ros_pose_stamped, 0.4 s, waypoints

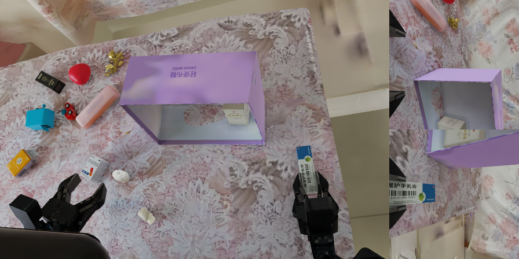R 296 -222 54, 88 13 -45, 14 -99 0, 31. L 253 270 170, 85 -23 -47, -26 -96 0, 70. Camera 155 -198 890, 29 28 -91, 8 -96 -27
right_pose: {position: {x: 0.2962, y: -0.2217, z: 0.0535}, orientation: {x: -0.850, y: -0.061, z: -0.522, w: 0.038}}
right_gripper: {position: 0.0315}
left_pose: {position: {x: 0.2527, y: 0.2697, z: 0.1699}, orientation: {x: 0.851, y: -0.114, z: 0.509, w: 0.068}}
left_gripper: {position: 0.0700}

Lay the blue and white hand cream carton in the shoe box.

right_pose: {position: {x: 0.2930, y: -0.1076, z: 0.0574}, orientation: {x: -0.823, y: -0.215, z: -0.509, w: 0.134}}
right_gripper: {position: 0.0000}
left_pose: {position: {x: 0.2526, y: 0.2697, z: 0.1697}, orientation: {x: 0.851, y: -0.114, z: 0.509, w: 0.068}}
